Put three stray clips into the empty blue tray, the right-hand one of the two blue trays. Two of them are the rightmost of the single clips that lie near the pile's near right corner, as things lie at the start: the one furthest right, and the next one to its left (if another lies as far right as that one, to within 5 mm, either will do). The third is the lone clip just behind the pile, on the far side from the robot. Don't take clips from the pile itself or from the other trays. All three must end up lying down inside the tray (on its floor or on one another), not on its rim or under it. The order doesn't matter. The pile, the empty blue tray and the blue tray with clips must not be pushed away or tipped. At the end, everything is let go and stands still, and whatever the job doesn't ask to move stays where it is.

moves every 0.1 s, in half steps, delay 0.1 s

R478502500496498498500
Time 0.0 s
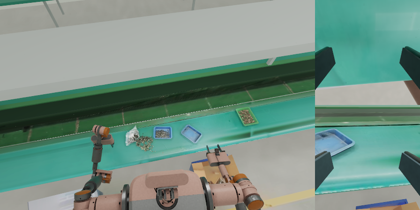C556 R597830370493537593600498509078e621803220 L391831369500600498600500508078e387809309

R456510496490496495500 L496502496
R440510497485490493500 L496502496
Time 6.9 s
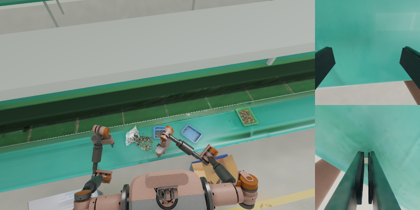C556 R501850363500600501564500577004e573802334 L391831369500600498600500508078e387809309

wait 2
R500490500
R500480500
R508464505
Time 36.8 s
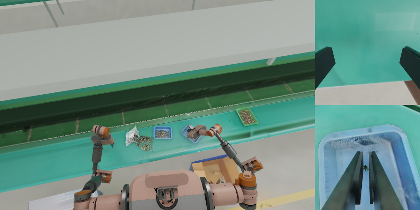C556 R556845408463581545577499564006e639805318 L391831369500600498600500508078e387809309

R502506498500502500519
R500504500500502500519
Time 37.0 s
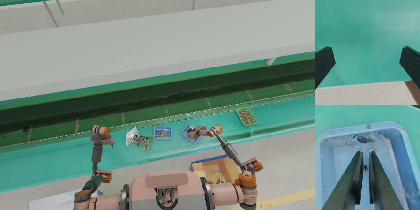C556 R556846408463582545577500564010e639805318 L391831369500600498600500508078e387809309

R500502500500500500509
hold
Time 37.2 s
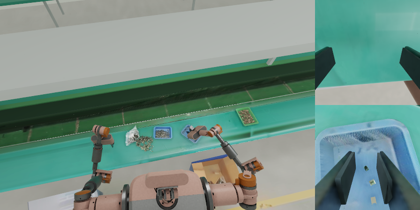C556 R556846408463582545577500563024e639806318 L391831369500600498600500508078e387809309

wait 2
R500480498
R500460496
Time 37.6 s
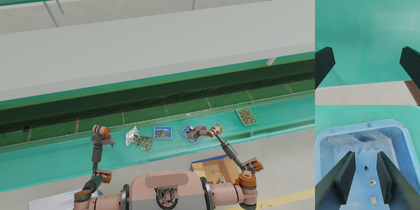C556 R556846408464582545577500563024e640805318 L391831369500600498600500508078e387809309

R503440486500500500540
R508428477502500500540
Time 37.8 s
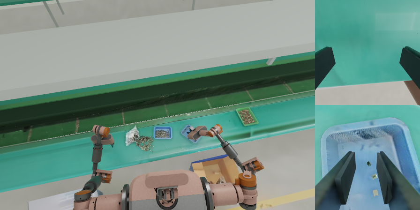C556 R556841406464582544577500563042e640804319 L391831369500600498600500508078e387809309

R511428467502500500535
R513432461500500500514
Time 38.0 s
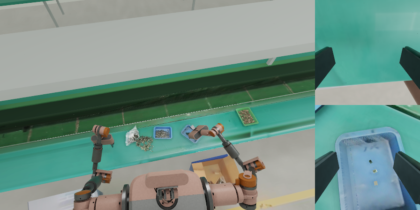C556 R557835403464582544577500563069e642803319 L391831369500600498600500508078e387809309

R511446465
R508456473
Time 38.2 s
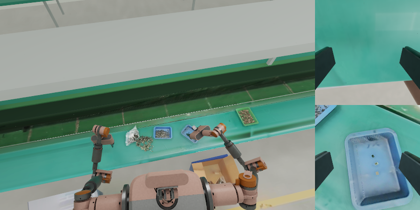C556 R558829399464582544578500563078e643802319 L391831369500600498600500508078e387809309

R505478486
R502492496
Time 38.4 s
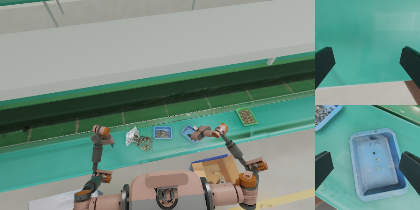C556 R559825397464582544577500564078e645801320 L391831369500600498600500508078e387809309

hold
hold
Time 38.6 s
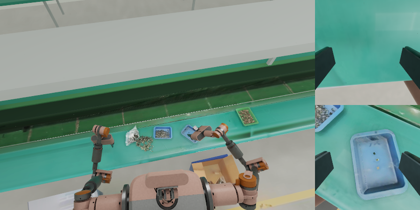C556 R559825397464582544577500563078e645801320 L391831369500600498600500508078e387809309

hold
hold
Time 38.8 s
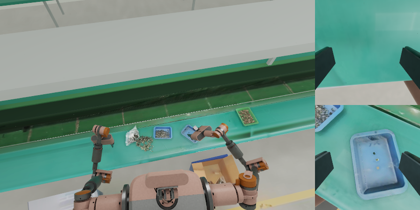C556 R559825397464582544577500563078e645801320 L391831369500600498600500508078e387809309

hold
hold
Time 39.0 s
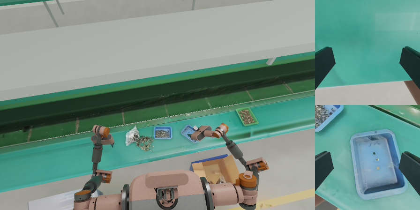C556 R559825397464582544577500563078e645801320 L391831369500600498600500508078e387809309

hold
hold
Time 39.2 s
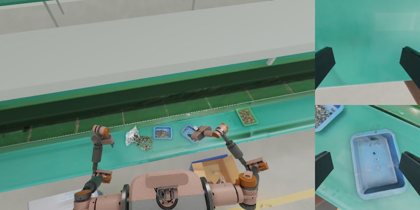C556 R559825397464582544577500563078e645801320 L391831369500600498600500508078e387809309

hold
hold
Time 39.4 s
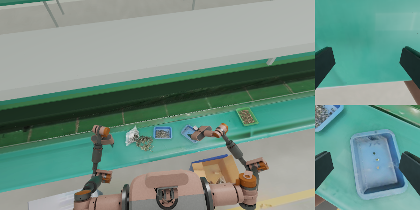C556 R559825397464582544577500563078e645801320 L391831369500600498600500508078e387809309

hold
hold
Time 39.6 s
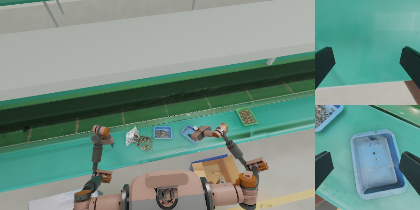C556 R559825397464582544577500563078e645801320 L391831369500600498600500508078e387809309

done
